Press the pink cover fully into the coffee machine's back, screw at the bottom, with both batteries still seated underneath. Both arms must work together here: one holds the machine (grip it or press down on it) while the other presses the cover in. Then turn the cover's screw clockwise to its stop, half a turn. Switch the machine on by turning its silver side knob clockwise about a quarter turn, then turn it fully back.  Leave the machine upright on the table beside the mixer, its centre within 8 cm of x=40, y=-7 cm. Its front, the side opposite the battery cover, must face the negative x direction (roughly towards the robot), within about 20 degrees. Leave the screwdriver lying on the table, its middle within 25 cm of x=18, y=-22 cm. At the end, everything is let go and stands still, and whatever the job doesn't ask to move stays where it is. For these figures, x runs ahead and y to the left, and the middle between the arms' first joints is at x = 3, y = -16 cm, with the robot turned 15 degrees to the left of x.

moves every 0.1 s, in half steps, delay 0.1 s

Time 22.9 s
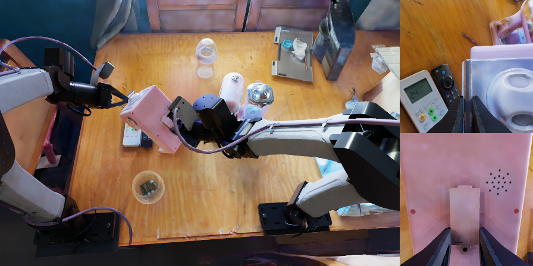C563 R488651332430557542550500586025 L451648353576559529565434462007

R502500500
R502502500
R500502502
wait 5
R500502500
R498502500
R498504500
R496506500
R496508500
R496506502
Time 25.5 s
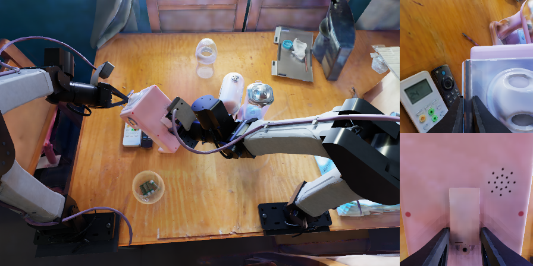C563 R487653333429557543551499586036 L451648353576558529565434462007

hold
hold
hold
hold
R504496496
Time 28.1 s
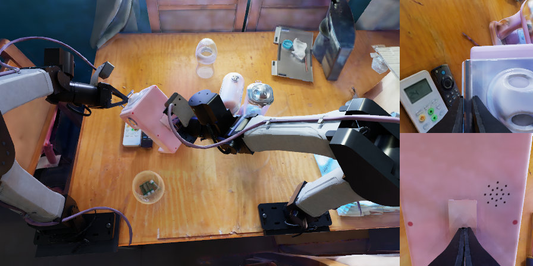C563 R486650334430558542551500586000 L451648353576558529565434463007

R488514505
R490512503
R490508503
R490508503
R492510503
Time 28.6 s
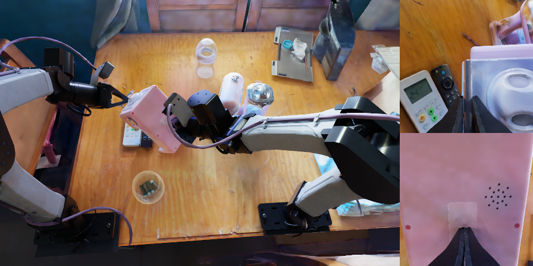C563 R485651334430558542551500586000 L451648353576558529565434463007

R494510502
R496508500
R498508498
R498508498
R500508498
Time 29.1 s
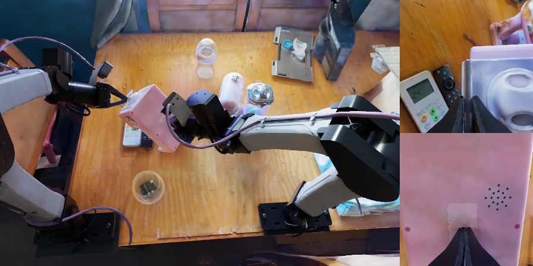C563 R484651335430557543551499586000 L451648353576558530565434463007

R521498491500502498514
R543488483504504498507
R570492476508510497515
R592500472512516495509
R573502481510514495508 L496502502
R571518492513520491514 L494502504
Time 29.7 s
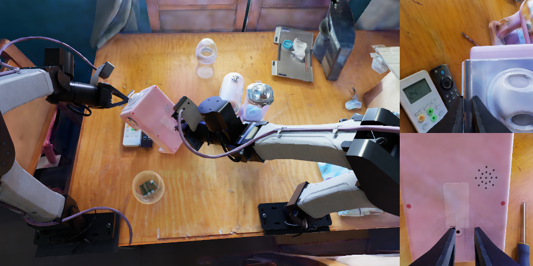C563 R495650331433556549556495583017 L452648353576558529565434462007

R574530501517524487514 L494502504
R570532500517522487507 L496502502
R569536514519524485509
R561530526521524485509
R554528527521522485505
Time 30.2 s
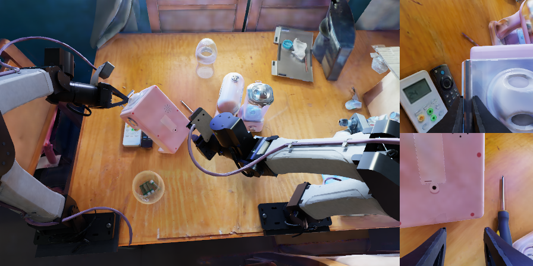C563 R505657331444556561565484574039 L452648353576558529565434462007

R548536529517518483500
R540532531515514485500
R534528530513512487500
R532522526513510489500
R531518522511508491500
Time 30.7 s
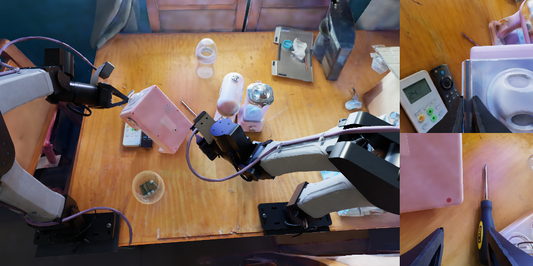C563 R510663336453556569569474568039 L452648353576558529565434462007

R531516518509508491500
R529516516507506490500
R529516516507506490500
R529520514507506490500
R529518512505506490500
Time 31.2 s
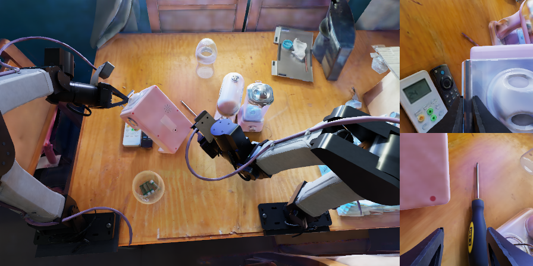C563 R511665339456554572569469565039 L452648353576558529565434462007

R526514508502506492500
R524508505502504494500
R522508501502504494500
R522508501500504494500
R524510500501504492500
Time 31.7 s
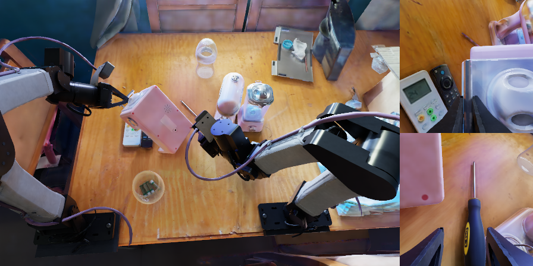C563 R512665340457553573570468564039 L452648353576558529565434462007

R522510499501504492500
R520510499500502494500
R514506501
R508502501
hold
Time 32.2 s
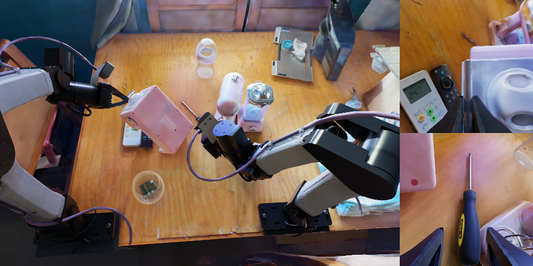C563 R515667339461555574569465563039 L452648353576558529565434462007

R496496500
R496496500
R498496500
R498496500
R498496500
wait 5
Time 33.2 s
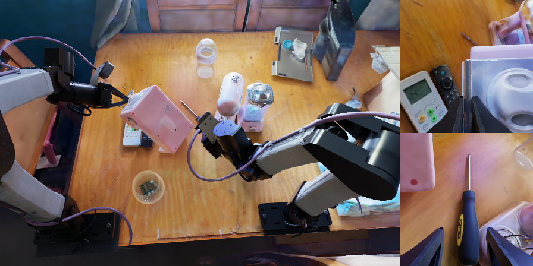C563 R515667340460554574570465563039 L452648353576558529565434462007

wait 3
R493508510498502500500
R491516521
R486522531500504500500
R482524539500506500500
R486526531
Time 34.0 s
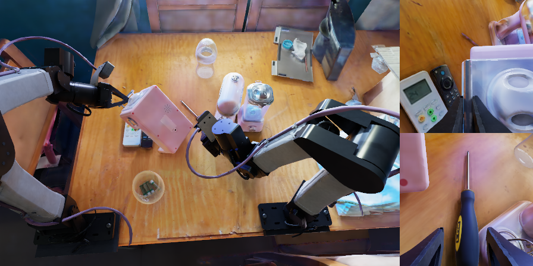C563 R514670342462556574570465562039 L452648353576558529565434462007

R492526526
R501528518
R499524514
R499520512
R499520508
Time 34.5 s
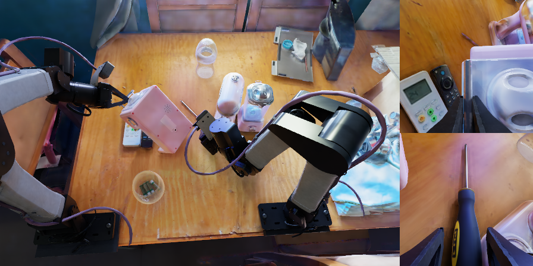C563 R514674346463555575572466561039 L452648353576558529565434462007

R502522506
R502522504
R504522504
R504522502
R506522500
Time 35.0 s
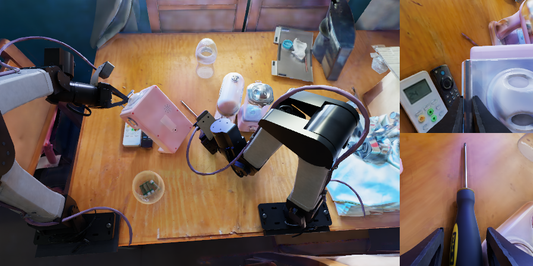C563 R514676347462554575572466560039 L452648353576558529565434462007

R504518498
R504516498
R504518498
R504518498
R504518498
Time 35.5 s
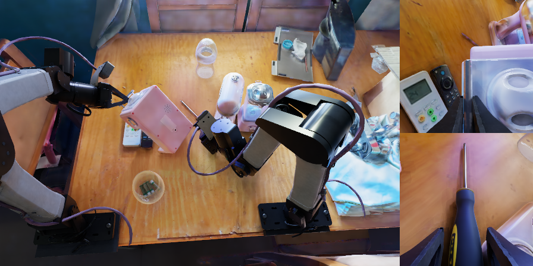C563 R514677347462553576572466560039 L452648353576558529565434462007

R506516496
R506516496496500496500
R506516494494500496500
R506516494494500494500
R506516494494500494500
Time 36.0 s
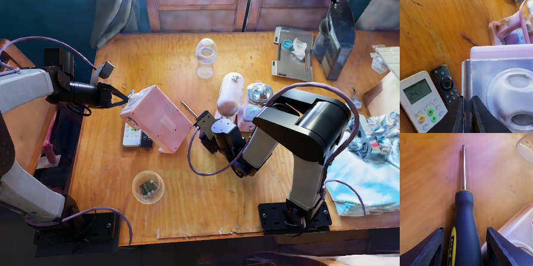C563 R514677348461552576573466560039 L452648353576558529565434462007

R508516495494500494500
R506516494494500494500
R506512494494500494500
R506510494494500494500
R506510494494500494461
R506508494496500496461
R508506495496500496474
R506506494496500496474
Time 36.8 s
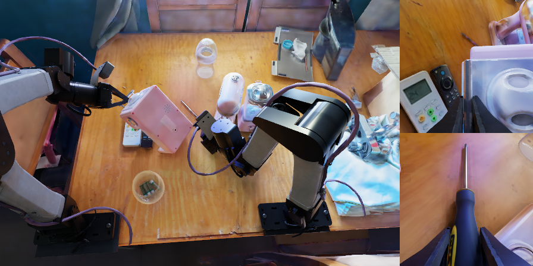C563 R514677348461553576572466561027 L452648353576558529565434462007

R506506494496500496474
R506504496
R506504496
R504504496
R504504496
R504504496
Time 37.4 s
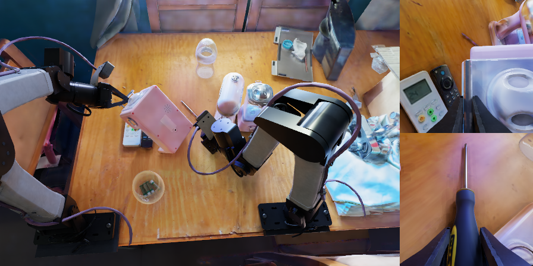C563 R514677347461553575572466561027 L452648353576558529565434462007

R504504496
R504504498
R504504498
R502502498
R502504498
R502502498
R502502498
R502502498
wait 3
R499478488 L500492500
R495456480 L500486500
R496440470504498494490 L510480507500510500493
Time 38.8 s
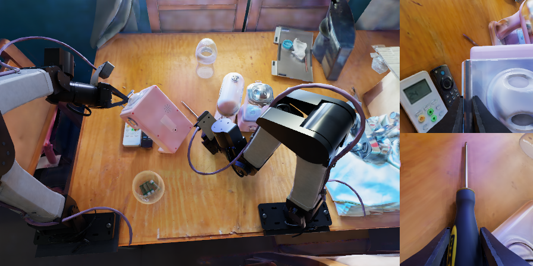C563 R516677345464557574571465562027 L452648353576558529565434462007

R488426469510496493490 L517476511500518500493
R480418475523492483490 L533478522502532500493
R477412483532490474490 L545484523502540498493
R477408491540484462490 L545494511500536496493
R478402497545482455490 L536500496498528494493
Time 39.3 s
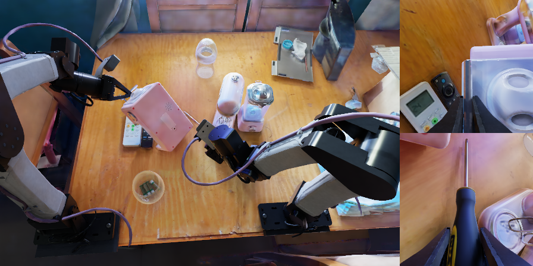C563 R519672334472564572554449566027 L455647359578560519560436452007

R476390504549480451490 L525506486496518494493
R476380506551480449490 L519510485496514496493
R480378505549478447490 L515508487498510496493
R486378501548478445490 L515508489498510498493
R490376497546478445490 L513508491498508498493
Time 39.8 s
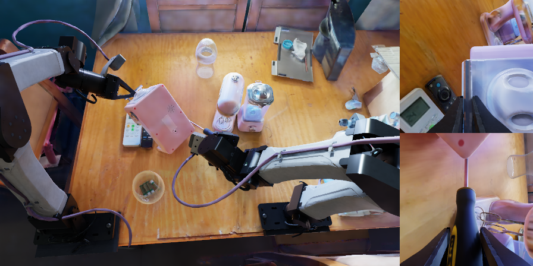C563 R521660330485559580512421560027 L456648358580558515557435450007

R490376495544476445490 L513508491498508498493
R491374491542476444490 L513508491498508498493
R491374489540474444490 L513508491498508498493
R487374483537470446490 L513508491498508498493
R485376479535468446490 L510506493500508500493
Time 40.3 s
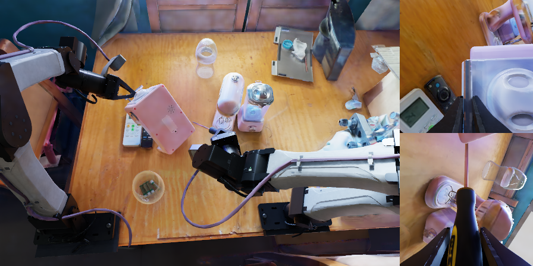C563 R524646325493550586461419544027 L457648358581557514556434450007

R480382473533464448490 L506504494
R474386468531460450490 L502502496
R464396460529456456490
R455400451525450459490
R444412442522446465490
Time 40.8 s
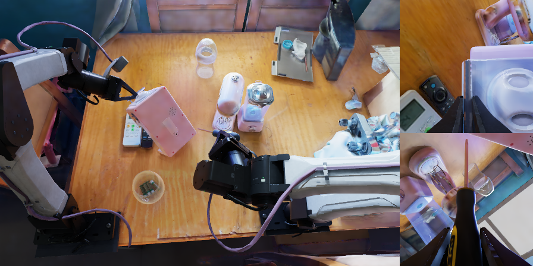C563 R523634317486544588420442517027 L458648357581557512554434448007

R436418436520444471490
R433434444515450483490
R435442454510456493490
R439452482508470504490
R438458498503478514490
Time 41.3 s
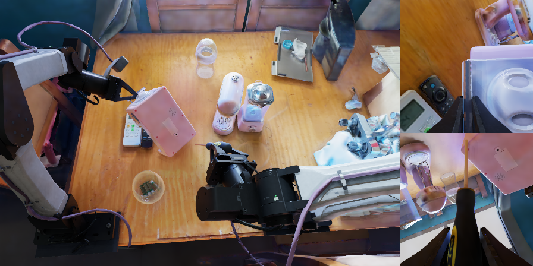C563 R517630307471545584407467486027 L458648357581557512554434448007

R442458502500486524490
R450460501500492528490
R454458497500494530490
R458456497500496532490
R462458498500498532490
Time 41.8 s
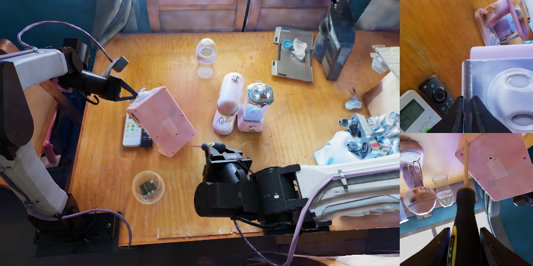C563 R514630308468546583406471480027 L458648357581557512554434448007

R464456498500500532490
R466460498500500530490
R470464498498500526490
R474468498498500524490
R480472499499500520490
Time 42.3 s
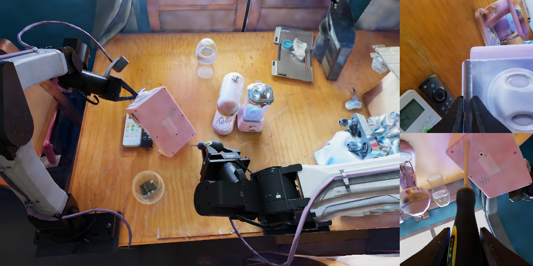C563 R511628308464544582409463480027 L458648357581557512554434448007

R486480499499500514490
R492490499500500506490
R496498500
hold
hold
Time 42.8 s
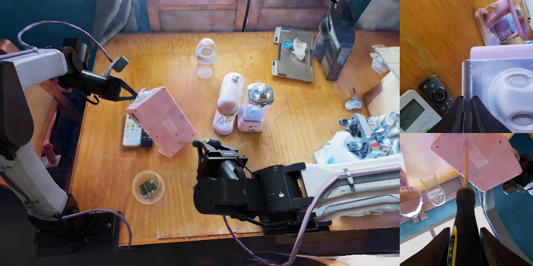C563 R509625307461542582412457480027 L458648357581557512554434448007

hold
hold
hold
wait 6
R502502500510504503490
R502502502518510507490
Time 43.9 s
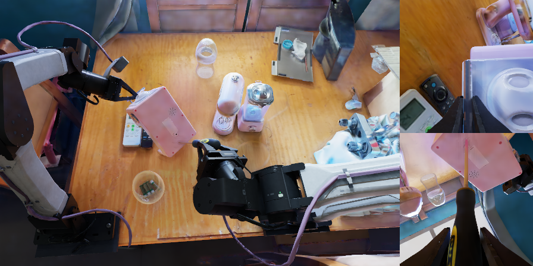C563 R509625307461541582412458480027 L458649357581558512554434448007

R502504506518510507490
R503506508514508507490
R501500510508504506490
R499500512506504504490
R499502512
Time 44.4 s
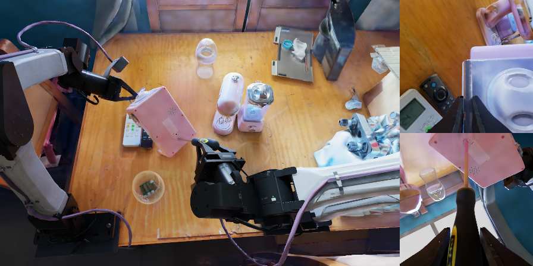C563 R508625308463535586412457480027 L458649357581558512554434448007

R501506512
R503510512
R503510510
R503510508
R502510504
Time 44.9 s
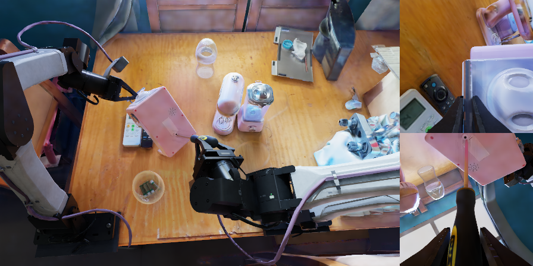C563 R508625310463534587412456480027 L458649357581558512555434448007

R502510504
R502512502
R504512502
R504510500
R502504500
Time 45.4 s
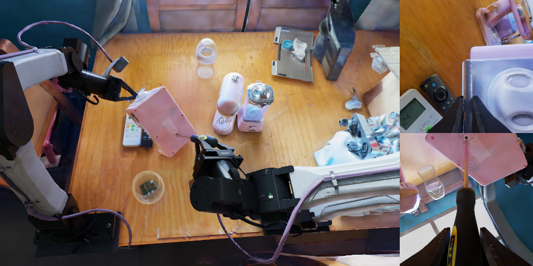C563 R508626310464534587412457480027 L458649357581558512555434448007

hold
hold
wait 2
R500502502
R498502502
hold
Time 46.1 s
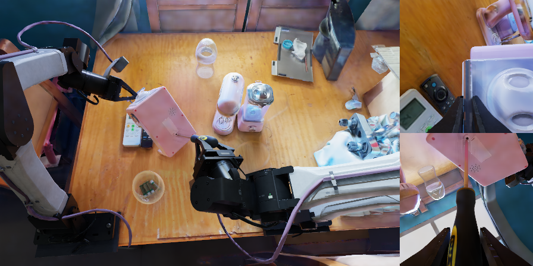C563 R508626311464534587412457480027 L458649357581558512555434448007

R496502502
R496502502
R496504502500500502490
R496504502
R496504502
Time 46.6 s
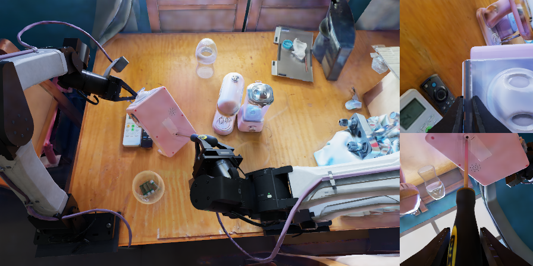C563 R508627311464533587412456481027 L458649357581558512555434448007

R496502502
R496502500
R496502500
R496502500
R496502500
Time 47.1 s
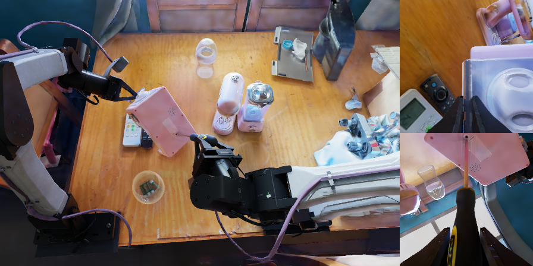C563 R508627311464533587413456481027 L458649357581558512555434448007

R498502498
hold
R500500498
R502498496
R504494494
R506492494
R507494490498498498490
R507496488498496496490
R505494490
R501492490
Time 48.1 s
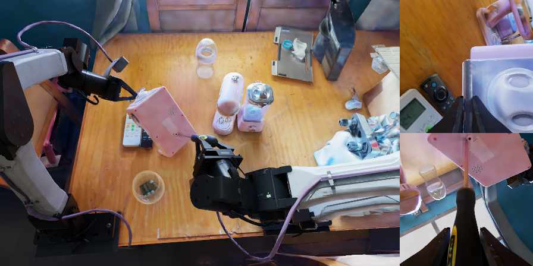C563 R508628311464534587411458480027 L458649357581558512555434448007

R500490496
R498492498500500502490
R496492498
R496494500
R496494502500502504490
R494494502
R492496499
R492496499
R492496499
R492496499
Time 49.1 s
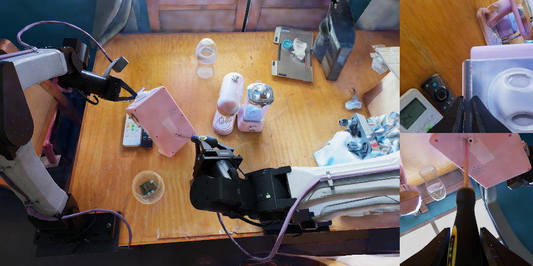C563 R508628311464534587411458480027 L458649357581558512555434448007

R494496500
R494496500
R494496500
R494496500
R494496500
R494496500
R494496500
R494496500
R494494498
R496492498
R498490496
R498488494
R501484492
R504482492
R506480492
R507480490
R505478490
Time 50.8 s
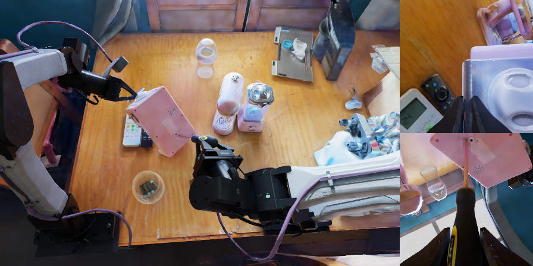C563 R509628311465535587411458481027 L458649357581558512555435448007

R504478492
R504478496
R504480496
R504480496
R504482496
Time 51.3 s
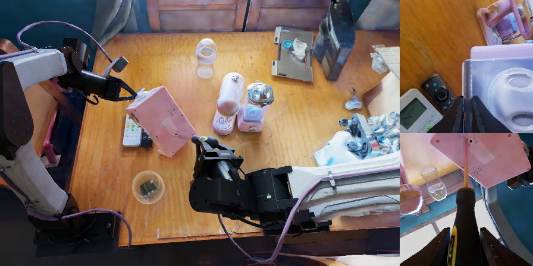C563 R509627310464535587412457481027 L458649357581558512555435448007

R504488498
R504494500
R504498502
R502498502
hold
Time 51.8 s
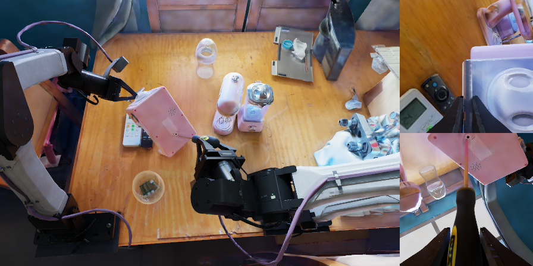C563 R509625310464534587412457481027 L458649357581558512555435448007

hold
hold
R496502498
R492504496500498500490
R492504499
R492506503
